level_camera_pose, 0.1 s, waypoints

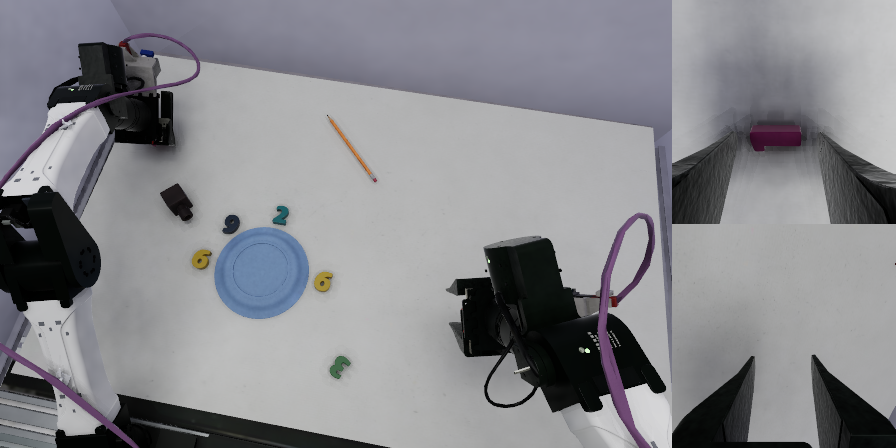R 178 613 112, 5 93 35, -7 -35 93, 45. L -363 760 485, 3 86 50, 100 0 -7, 58. Camera 779, 0 93 36, 100 0 0
R545653278505593535493465593045 L409690371503586550600500493058

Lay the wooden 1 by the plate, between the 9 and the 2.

R545653278505593535493465594046 L409690371504587550600500492016
